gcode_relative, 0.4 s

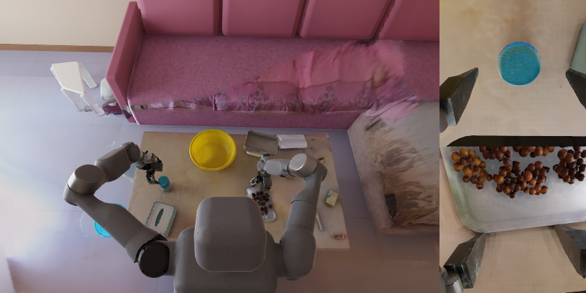R 487 -226 10, 0 -1 -100, -15 99 -1, 73. L 466 358 172, -1 -32 -95, -100 3 0, 87. Camera -83 28 1523, 49 0 -87, 2 -100 1

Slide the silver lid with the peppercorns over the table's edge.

T1 G91 G1 X-8.7 Y-7.1 Z-0.1 A0.1 B0.0 C-2.1 S71.7
T2 G91 G1 X0.0 Y0.0 Z0.0 A0.0 B0.0 C0.0 S87.9
